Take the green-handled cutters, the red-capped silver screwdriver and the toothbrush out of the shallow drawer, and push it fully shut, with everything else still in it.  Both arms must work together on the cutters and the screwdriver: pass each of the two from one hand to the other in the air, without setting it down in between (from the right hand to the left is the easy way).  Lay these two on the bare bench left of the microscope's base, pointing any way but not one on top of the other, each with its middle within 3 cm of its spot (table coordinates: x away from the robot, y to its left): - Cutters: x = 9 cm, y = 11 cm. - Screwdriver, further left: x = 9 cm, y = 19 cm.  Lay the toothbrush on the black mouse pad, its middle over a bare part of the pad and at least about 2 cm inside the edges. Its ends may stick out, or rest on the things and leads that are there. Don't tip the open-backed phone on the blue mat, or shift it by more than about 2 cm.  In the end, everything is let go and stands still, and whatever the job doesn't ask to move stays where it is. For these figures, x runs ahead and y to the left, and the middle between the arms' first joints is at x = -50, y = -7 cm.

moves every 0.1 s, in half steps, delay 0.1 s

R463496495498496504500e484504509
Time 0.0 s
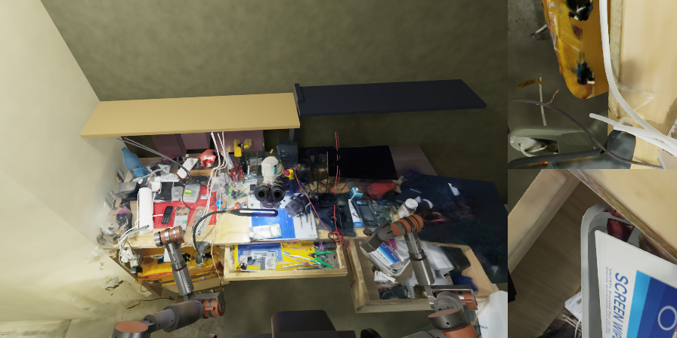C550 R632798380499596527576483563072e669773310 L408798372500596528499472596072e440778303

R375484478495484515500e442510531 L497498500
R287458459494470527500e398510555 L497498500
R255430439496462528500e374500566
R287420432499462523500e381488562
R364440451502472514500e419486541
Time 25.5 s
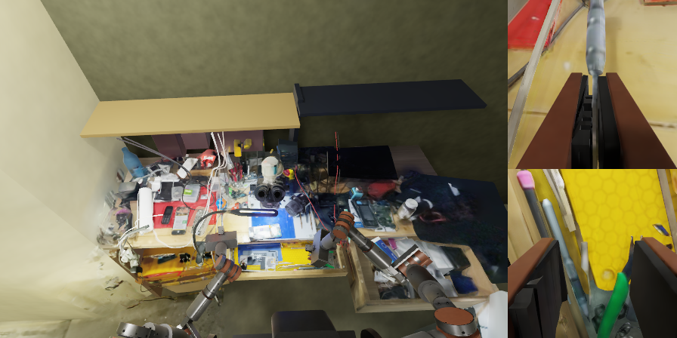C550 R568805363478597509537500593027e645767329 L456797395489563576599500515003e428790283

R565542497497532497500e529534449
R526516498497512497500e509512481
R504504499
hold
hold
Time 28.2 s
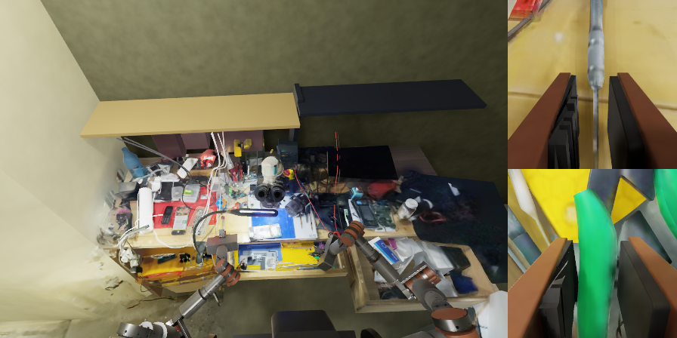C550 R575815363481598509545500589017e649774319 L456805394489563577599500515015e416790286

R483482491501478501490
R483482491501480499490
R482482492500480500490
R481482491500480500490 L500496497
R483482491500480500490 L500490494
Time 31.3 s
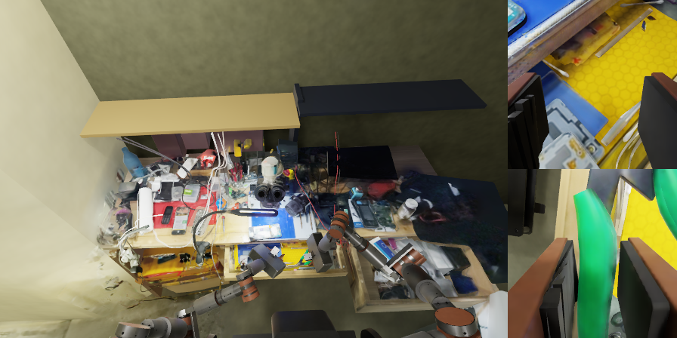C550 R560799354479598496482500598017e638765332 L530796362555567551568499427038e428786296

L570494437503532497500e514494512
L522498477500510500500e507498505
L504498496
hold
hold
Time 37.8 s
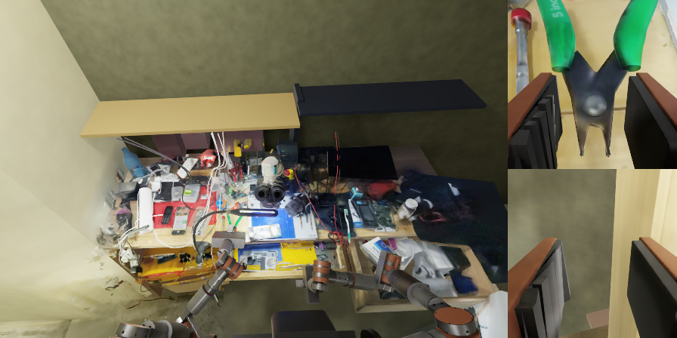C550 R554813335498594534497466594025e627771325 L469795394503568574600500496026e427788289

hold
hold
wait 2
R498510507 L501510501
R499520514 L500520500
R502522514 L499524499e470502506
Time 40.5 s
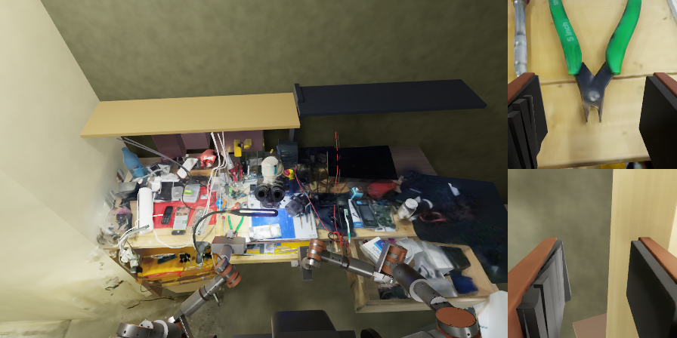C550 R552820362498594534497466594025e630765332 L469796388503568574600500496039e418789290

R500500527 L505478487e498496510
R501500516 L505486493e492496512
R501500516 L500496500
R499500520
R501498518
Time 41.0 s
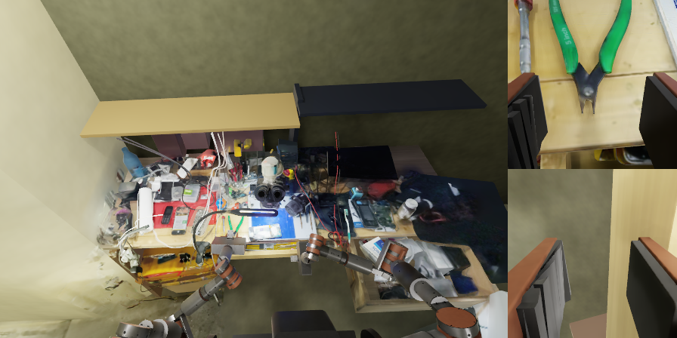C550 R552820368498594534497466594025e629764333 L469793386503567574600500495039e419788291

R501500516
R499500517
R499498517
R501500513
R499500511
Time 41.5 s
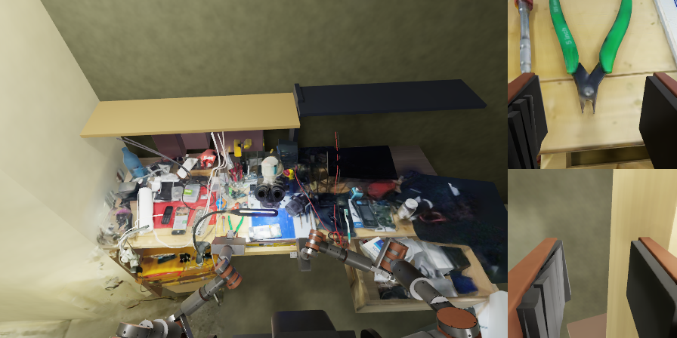C550 R552820371498594534497466594025e629763334 L469793386503567574600500495039e418788291

R499500511
R501500510 Le491498508
R500500508 Le491498508
R500500508
R500500508
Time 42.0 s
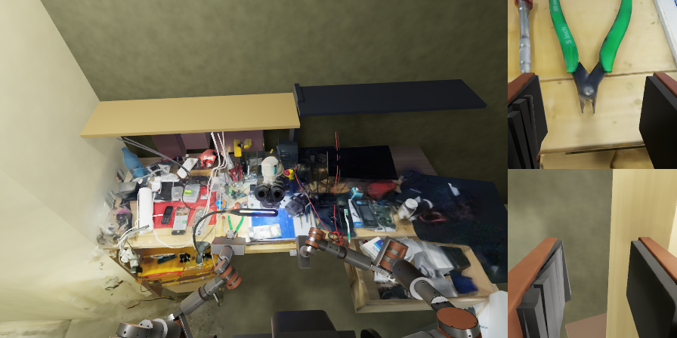C550 R552820374498594534497466594025e629762335 L469794386503567574600500495039e418788292

R500500506
R501500504
R501500507
R500500506
R500498506
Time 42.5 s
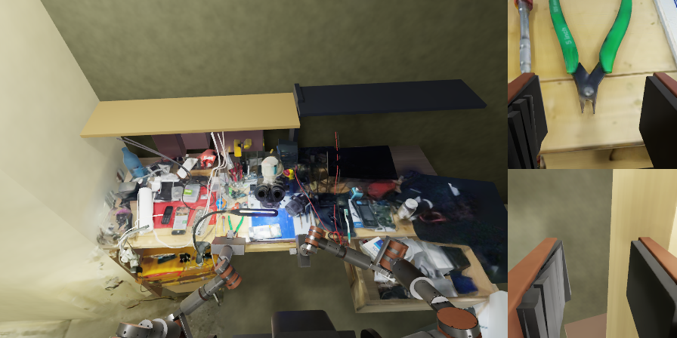C550 R552820376498594534497466594025e628761335 L469793386503567574600500495039e417788292

R500498506
R501500504
R500500506
R500500506
R500500506
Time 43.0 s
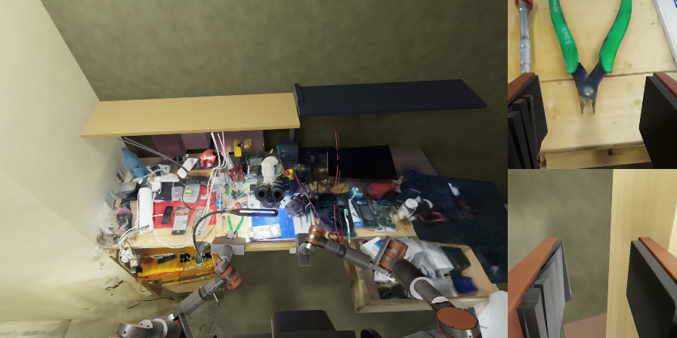C550 R551820377498594534497466594025e628761336 L469793386503567574600500495039e417788292

R500500506
R500500506
R501500504
hold
hold
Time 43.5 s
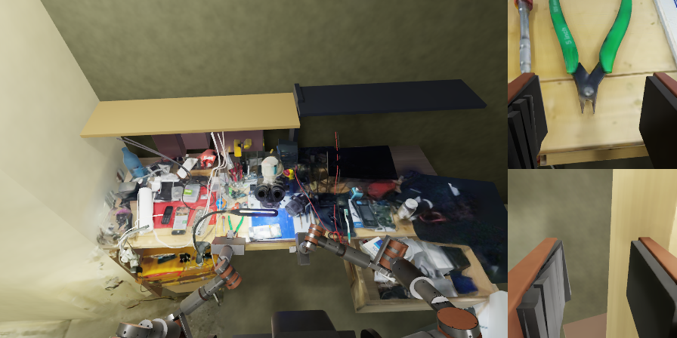C550 R551820378498594534497466594025e628761336 L469793386503567574600500495039e417788292

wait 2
R500500506
R500500508
R500500508
R500498508
R500500506
hold
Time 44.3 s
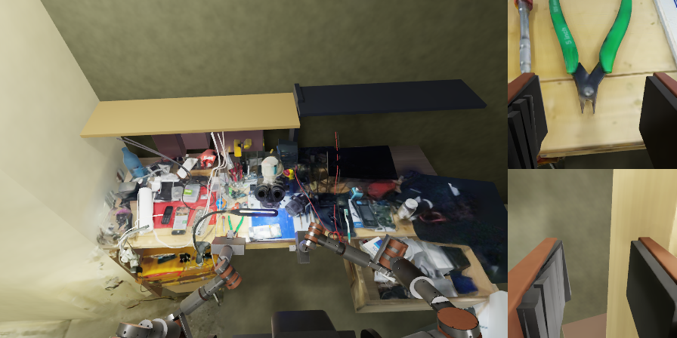C550 R551820379498594534497466594024e628760336 L469793386503567574600500495039e417788292

hold
hold
R502490493
R501482483
R499480482
R499482482
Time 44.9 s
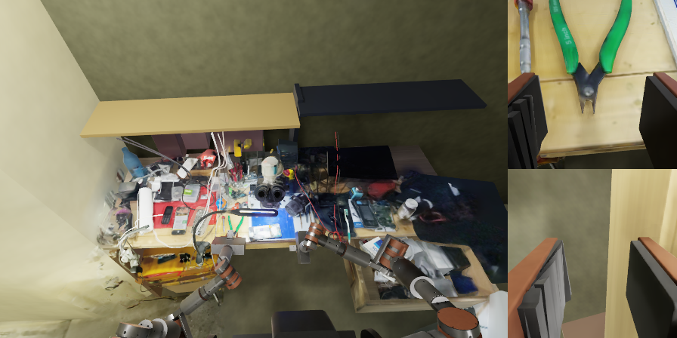C550 R552817378498594535497465594024e628760337 L469793386503567574600500495039e417788292

R501482483
R501482483
R501482480
R501482480
R499490490
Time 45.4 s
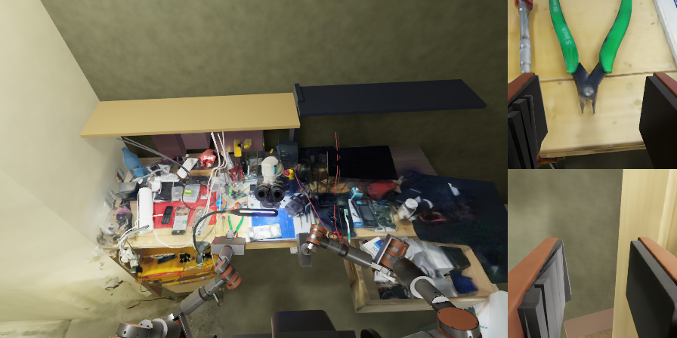C550 R552812373498594535497465594024e628760337 L469793386503567574600500495039e417788292

hold
hold
hold
hold
hold
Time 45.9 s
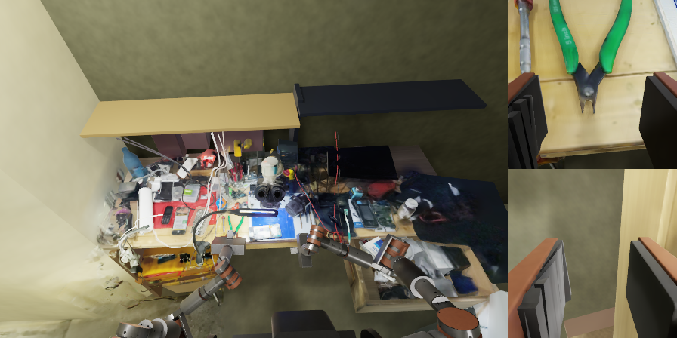C550 R552811373498594535497465594024e628759337 L469793386503567574600500495039e417788292

hold
hold
hold
hold
hold
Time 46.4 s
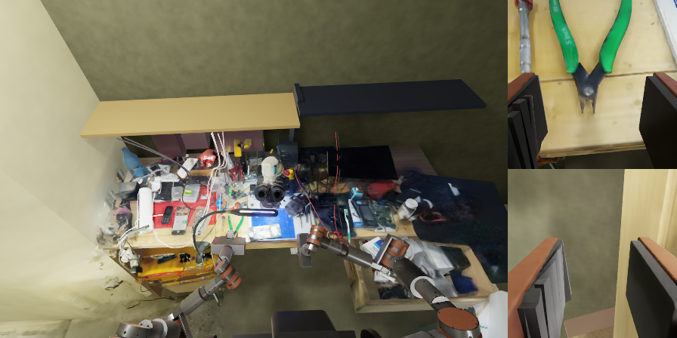C550 R552811373498594535497465594024e628759337 L469793386503567574600500495039e417788292

hold
hold
hold
hold
hold
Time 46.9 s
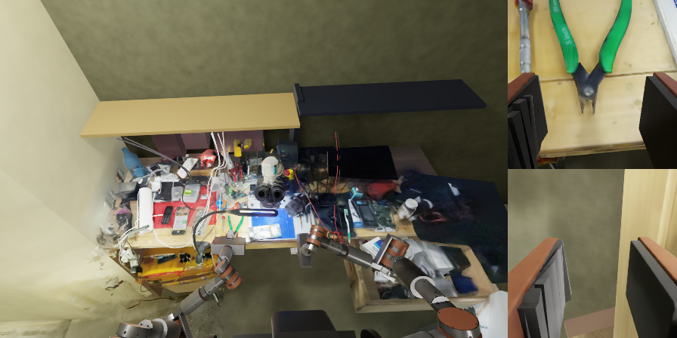C550 R552811373498594535497465594024e628759337 L469793386503567574600500495039e417788292

done
